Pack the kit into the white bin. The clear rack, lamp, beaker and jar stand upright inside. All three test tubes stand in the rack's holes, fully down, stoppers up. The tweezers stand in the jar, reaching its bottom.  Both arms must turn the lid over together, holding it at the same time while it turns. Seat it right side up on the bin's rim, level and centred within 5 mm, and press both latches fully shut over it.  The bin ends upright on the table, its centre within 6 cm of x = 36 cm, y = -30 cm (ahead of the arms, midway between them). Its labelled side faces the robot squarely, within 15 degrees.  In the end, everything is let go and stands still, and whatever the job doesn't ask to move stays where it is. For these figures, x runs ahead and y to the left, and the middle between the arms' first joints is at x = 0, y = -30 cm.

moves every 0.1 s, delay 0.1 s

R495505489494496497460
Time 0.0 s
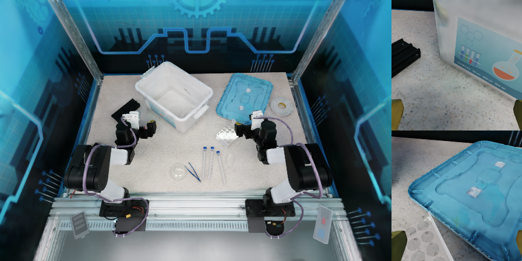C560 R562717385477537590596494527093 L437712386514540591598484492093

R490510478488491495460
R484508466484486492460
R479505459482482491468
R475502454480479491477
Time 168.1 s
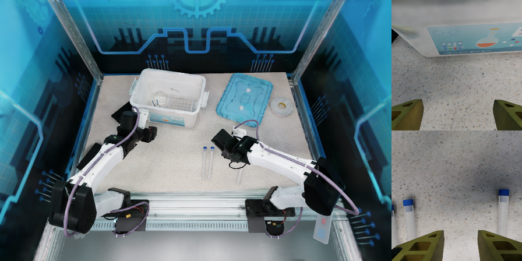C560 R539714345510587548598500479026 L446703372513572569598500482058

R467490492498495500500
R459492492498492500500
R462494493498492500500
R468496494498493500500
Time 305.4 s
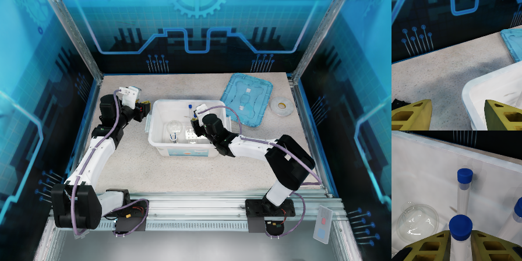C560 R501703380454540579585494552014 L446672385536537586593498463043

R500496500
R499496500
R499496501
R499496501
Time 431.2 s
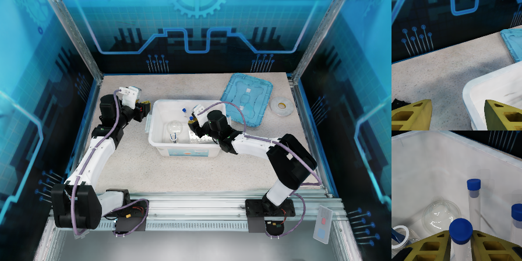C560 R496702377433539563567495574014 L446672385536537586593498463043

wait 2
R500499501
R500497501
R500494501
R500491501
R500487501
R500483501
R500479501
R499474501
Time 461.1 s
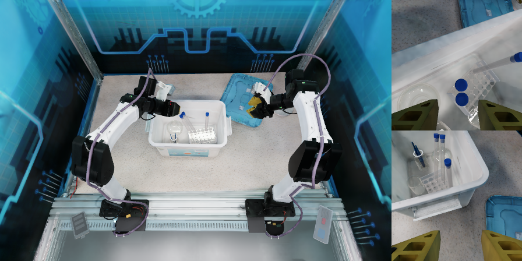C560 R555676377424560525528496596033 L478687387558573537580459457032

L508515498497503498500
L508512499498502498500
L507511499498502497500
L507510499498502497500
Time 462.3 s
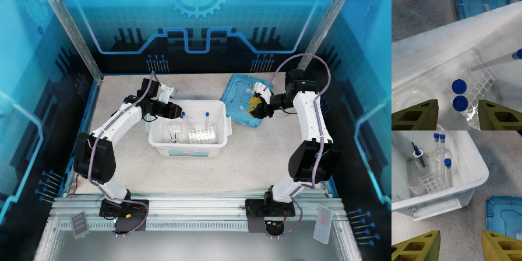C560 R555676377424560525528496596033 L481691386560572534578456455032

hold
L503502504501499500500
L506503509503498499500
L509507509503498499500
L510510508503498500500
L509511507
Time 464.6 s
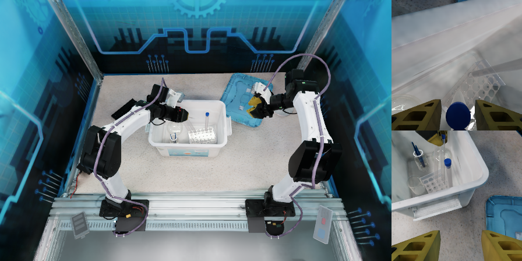C560 R555676377424560525528496596033 L487700388560573533578456456026

hold
hold
L501498500
L499499501501499501495
L498500502502499502495
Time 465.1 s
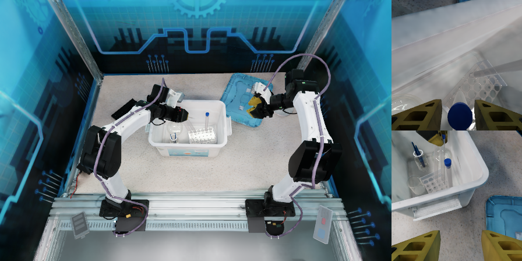C560 R555676377424560525528496596033 L487701388559573533578456456024

L498499502503498504500
L498499501504498506500
L500497500505498507500
L500495499505498507500
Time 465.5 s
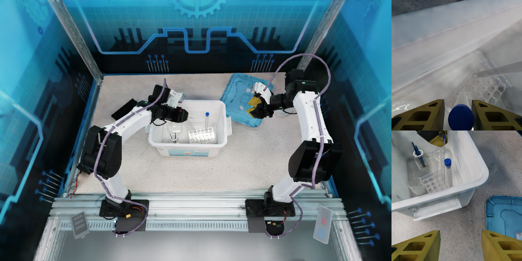C560 R555676377424560525528496596033 L488701388556575535581460456021

L500493498505499507500
L500491498505499507500
L500489497506499507500
L500487497506499507500
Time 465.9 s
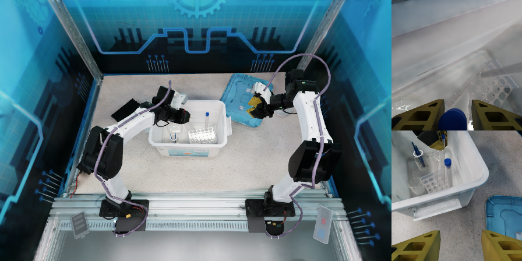C560 R555676377424560525528496596033 L489703387551577538583467456021

L501485497506500506500
L500484496507500506500
L501482497507500506500
L501480497508500506500
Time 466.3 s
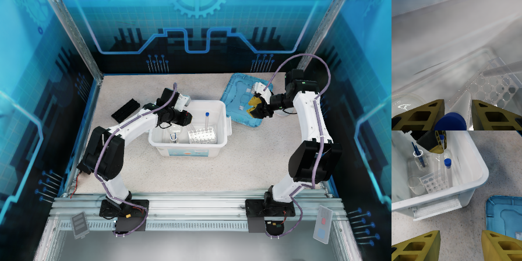C560 R555676377424560525528496596033 L491704386545579540586474455021

L501479496508500506500
L501477497508500506500
L501476497508500506500
L500475498509500506500
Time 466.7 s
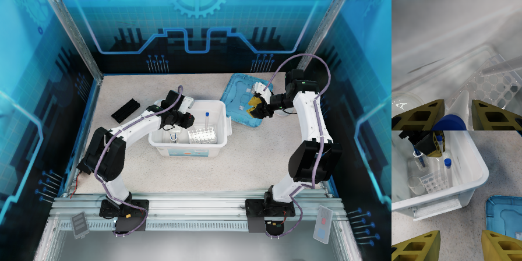C560 R555676377424560525528496596033 L494704384541581542587480454021

L500475499509500506500
L500475499509500506500
L501475499509500506500
L501475498509501506500
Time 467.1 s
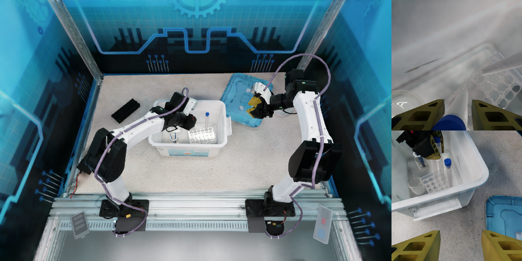C560 R555676377424560525528496596033 L496704383536582545588487454021

L501475498509501506500
L501476498508501506500
L502476498508501505500
L502477499508501504500
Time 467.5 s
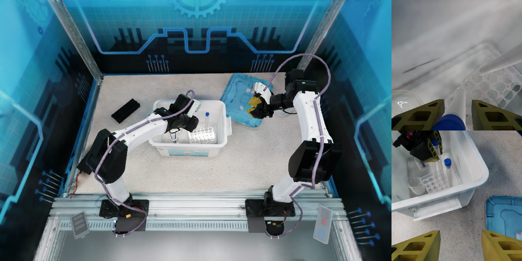C560 R555676377424560525528496596033 L498703381532582548588494453021

L501478498507502503500
L501479499506502503500
L501479499505502502500
L502479499504502501500
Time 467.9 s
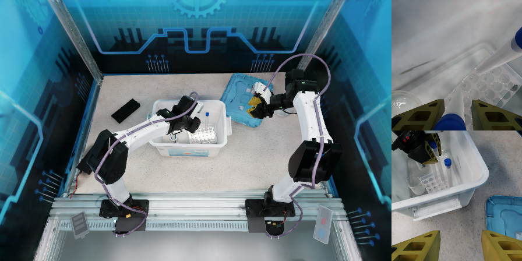C560 R555676377424560525528496596033 L500703380530581550587498452021

L500480500504502500500
L498481500504502500500
L497482501503501500500
L497483500503501500500
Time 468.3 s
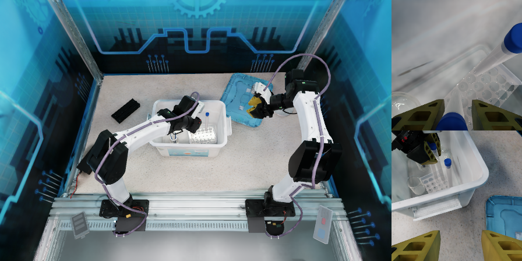C560 R555676377424560525528496596033 L501702379530581550587498451021

L497483500503501500500
L497482501504501500500
L498482501504501500500
L499484501503501500500
L499490501
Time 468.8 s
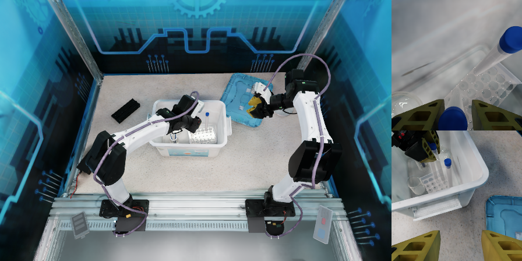C560 R555676377424560525528496596033 L501699379531580551587499450021

L499498500
L498504499
L499504499
L500503500
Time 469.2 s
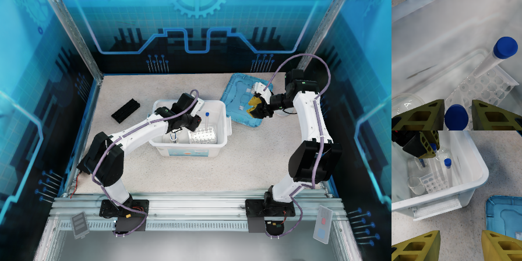C560 R555676377424560525528496596033 L501697379531580552586500450021

L500503500
L500503500
L500503500
L500503500
L500503500
L500503500
L500502500500500500506
L500502500500500500506
L500502500
L500502500
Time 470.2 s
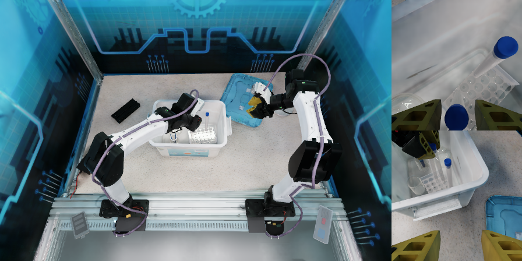C560 R555676377424560525528496596033 L501697379531580552586500450026

L500502500
L500502500
L500502500500500500510
L500502500500500500510
L500502500500500500505
L500502500
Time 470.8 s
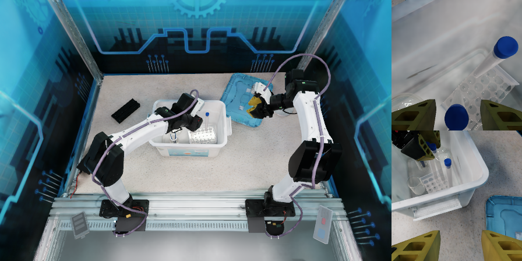C560 R555676377424560525528496596033 L501697379531580552586500450036

L500502500
hold
hold
hold
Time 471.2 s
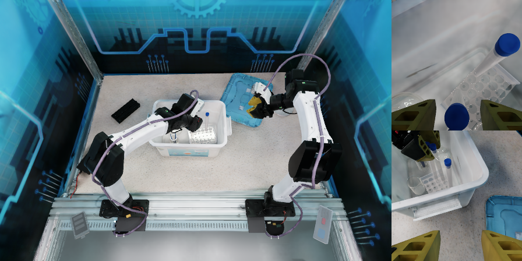C560 R555676377424560525528496596033 L500698379531580552586500450036

hold
hold
hold
R504501508503502498500
R507501515505504496500
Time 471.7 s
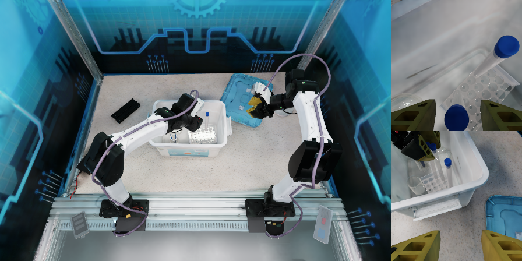C560 R555676377424560525528495596033 L501698379531579552586500450036

R508512525506506493495 L498503498499500501500
R508522532505507491495 L497505496498500502500
R508531538503508490493 L495506494497500503500
R506528533502507492500 L495505495497500503500
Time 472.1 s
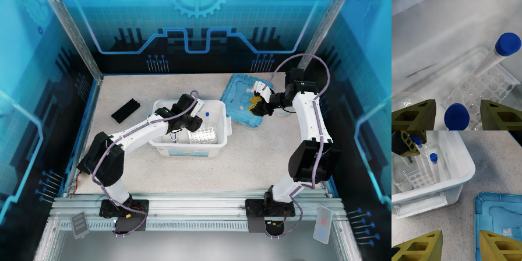C560 R557679382429562532531488594028 L500698379531580552586500450036

R504535533500507493500 L492496491496500504500
R503539533499507493500 L489487487494500505500
R501542535499507492500 L487477484494500506500
R500547533498506492500 L490462488497501504500
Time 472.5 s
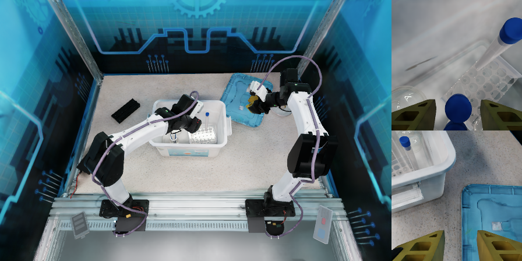C560 R558687390434567535535486592025 L499699377528583549586501450036

R499549529497506493500 L493451492
R499546526496505494500 L494451492
R497540519496504495500 L496449494503504500500
R495536514495503496500 L497448495505506500500
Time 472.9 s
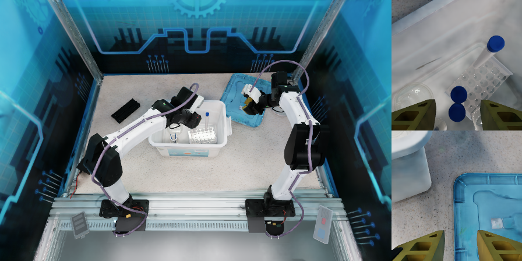C560 R557700396439572535538488592025 L499689377527583548586502449036

R494533509495502497500 L498445496506508500500
R496526507496502498500 L499455495505506500500
R496523505496501498500 L497454494506506499539
R496520504496501498500 L495455492506507500539
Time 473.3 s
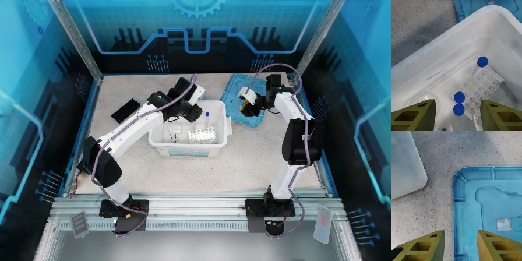C560 R555706398441574532538490592025 L500676378530580552583504445045

R494520504496500498500 L494446492507508499520
R495519504496501498500 L495449492507507498500
R495520506497501498500 L492448491511510497500
R495522508498501498500 L488450490515513498500
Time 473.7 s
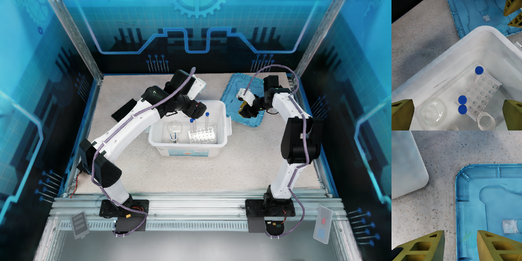C560 R554709398441575530538492592025 L500665377534575557580509441075

R496520507 L489459492512511499500
R496523506 L489462493515513498500
R496524506 L491467494518515497500
R496526506 L490469495522517497500
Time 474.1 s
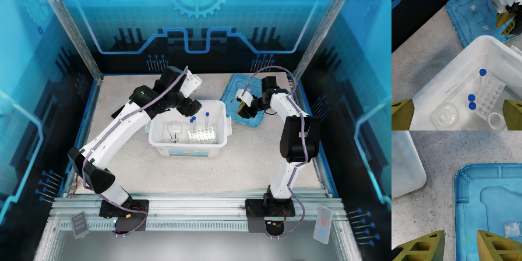C560 R553712399441575530537492592025 L496656375539568562574517435075

R496528506499501498500 L490467494524519497500
R497529504498500498500 L493464495526520497500
R498529502497500498500 L494465495527521497500
R498525500496500498500 L494470494528521498500
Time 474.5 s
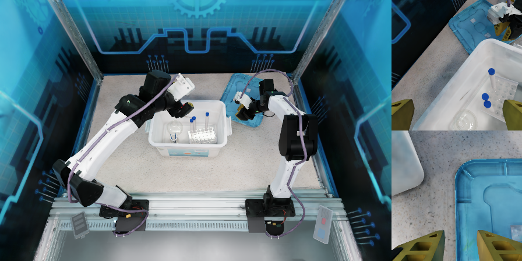C560 R552717399441576529537493593025 L490652372548557567564531429075

R499521497496500498500 L493474493528521499500
R499516498497500498500 L494476492529522499500
R499513500497500498500 L494477491529522499500
R498512501 L495480490530522499500
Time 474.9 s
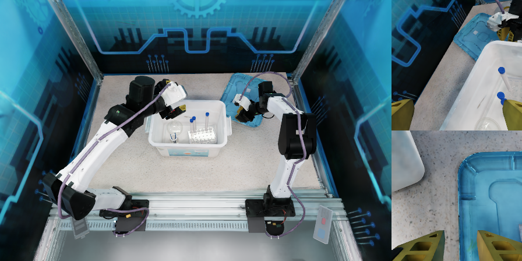C560 R552720398441576528537495593025 L485652371557543570551548428075

R499512501 L495482488530522500500
R499512501 L496484487531522500500
R499512501 L495484486531522500500
R499510501 L495486484531522501500
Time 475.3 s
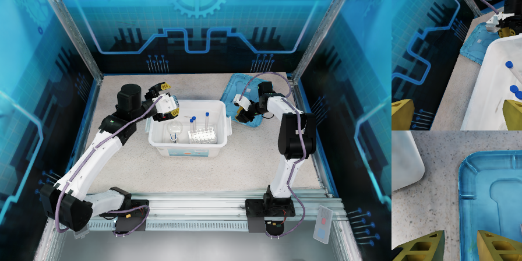C560 R552721398442577527537496593025 L480655369567529568539564434075

R499505502 L495486483532522501500
R500500503 L495488482532523502500
R500498503 L495490481532523503500
R500498503 L495491480532522503500
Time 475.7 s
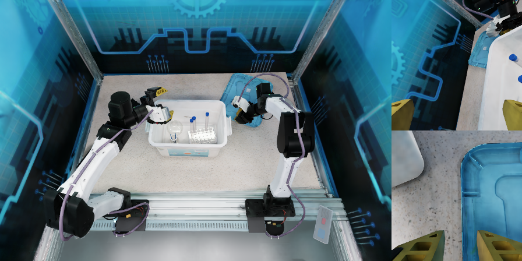C560 R551723398443578525537497593025 L475659367577516562527580446075

R500498503 L495492478532522503500
R500498503 L495492476531523504500
R500498503 L495492475531523504500
R500498502 L496496476530523504500
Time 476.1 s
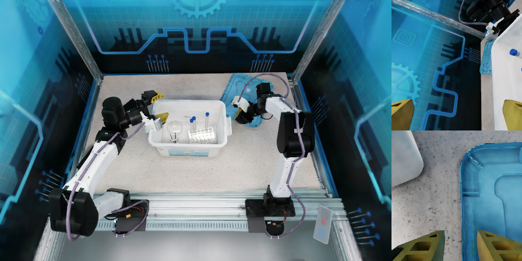C560 R552723398443578525537497593025 L470662364585504552516592465075

R500497502 L495504477527522505500
R500498502 L494509479526521506500
R500498502 L493510479525520506500
L496506482519517504500
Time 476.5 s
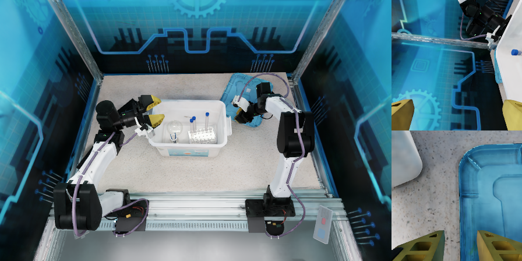C560 R552723398443578526537496593025 L466664360593497537508599489075

L496507488511512503500
L496508494504507502500
L495510498499504501500
L495513501496503501500
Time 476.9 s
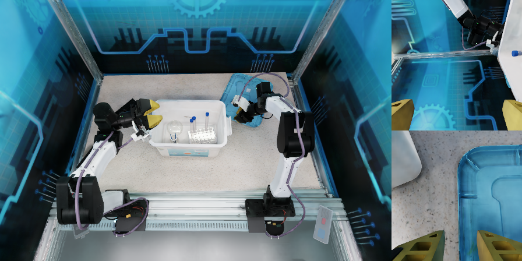C560 R552723398443578526537496593025 L465666358596495529505600503075

L494514502495502500500
L494513502494502500500
L494513502494502500500
L496511501494502500500
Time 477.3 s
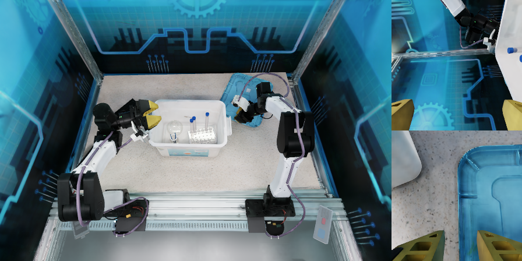C560 R552723398443578526537496593025 L463668359596495529504600503075

L497509500494502500500
L498508499495502500500
L498507499495502500500
L498507499495503500500
L498507499495502500500
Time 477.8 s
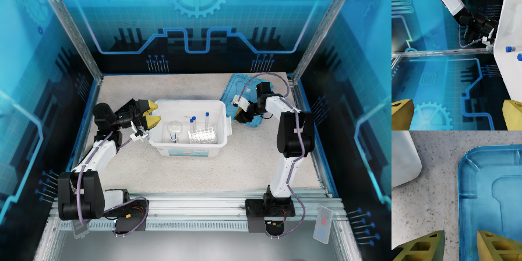C560 R552723398443578526537496593025 L463669359596495529504600502075

L499507499495502500500
L500504498496502500500
L500504499496501500500
L500503500497500500500
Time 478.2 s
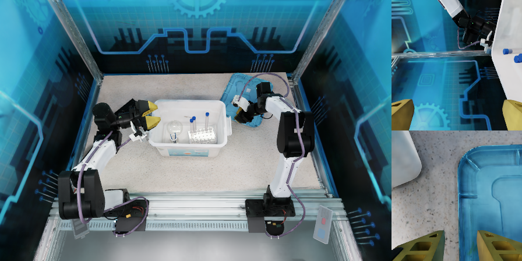C560 R552723398443578526537496593025 L462670359596496528504600500075

L500502501
hold
hold
hold
